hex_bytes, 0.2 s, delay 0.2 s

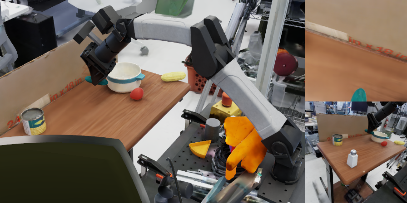R -176 595 1008, -65 73 19, 23 -5 97, 20. Camera 687, 0 56 83, 100 0 0

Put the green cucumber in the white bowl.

7AA8F17D178F7DF822E6E
